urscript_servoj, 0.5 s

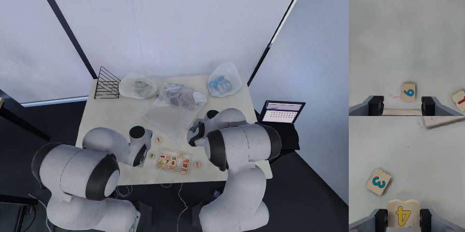R joints 9 20 -3 -147 7 166 -111, 438 -212 54, -1 1 -100, 42 91 1, 34. L joints -8 2 -10 -166 1 168 -52, 322 146 93, -2 0 -100, 98 -19 -2, 41. Camera -12 -31 1158, 48 1 -88, 2 -100 -1
servoj([0.1587, 0.3540, -0.0554, -2.5610, 0.1246, 2.9052, -1.9367]) # right
rq_move(145) # right
servoj([-0.1374, 0.0424, -0.1712, -2.8972, 0.0101, 2.9248, -0.9092]) # left
rq_move(121) # left

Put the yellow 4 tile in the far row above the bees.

servoj([0.4455, 0.3180, -0.0156, -2.6715, 0.0318, 2.9905, -1.7373]) # right
rq_move(159) # right
servoj([-0.1400, 0.0258, -0.1680, -2.9096, 0.0098, 2.9333, -0.9072]) # left
